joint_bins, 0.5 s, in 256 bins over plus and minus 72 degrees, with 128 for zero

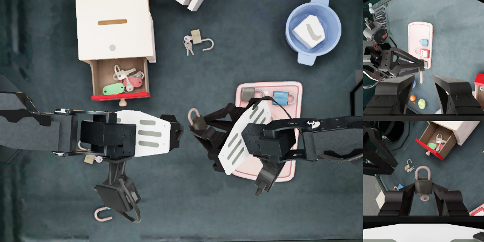R joints 6 -7 27 -21 26 -102, -29 -17 185, 6 73 -69, 61 -57 -55, 30. L joints -5 -10 15 1 47 89, -30 36 233, -4 -61 -79, 5 79 -62, 30. Camera -2 16 869, -2 0 -100, -1 -100 0

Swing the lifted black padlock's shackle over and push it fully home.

128 127 131 121 123 235 0 128 128 128 128 128 128 140
